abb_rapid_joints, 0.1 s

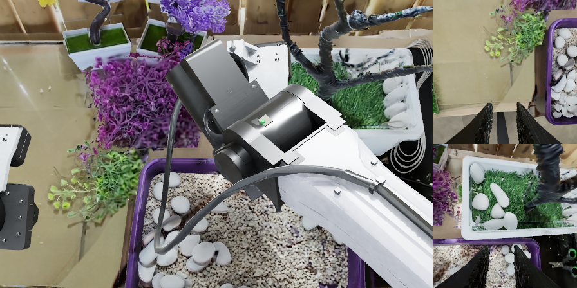R joints 38 96 82 -52 34 29, 362 -66 192, 60 -24 -76, -7 -96 25, 27. L joints 7 67 58 -61 10 9, 251 234 169, 36 -12 -93, -8 -99 10, 26. Camera 36 6 762, 46 0 -89, 0 -100 0
T_ROB_R: MoveAbsJ [37.8,96.3,81.8,-51.9,34.0,29.3], vmax, fine, tool0;
T_ROB_R: g_MoveTo 26.8;
T_ROB_L: MoveAbsJ [7.3,66.6,58.3,-61.3,9.6,8.7], vmax, fine, tool0;
T_ROB_L: g_MoveTo 25.7;

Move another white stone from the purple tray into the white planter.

T_ROB_R: MoveAbsJ [37.6,101.8,82.4,-69.7,27.6,65.3], vmax, fine, tool0;
T_ROB_R: g_MoveTo 26.3;
T_ROB_L: g_MoveTo 25.9;
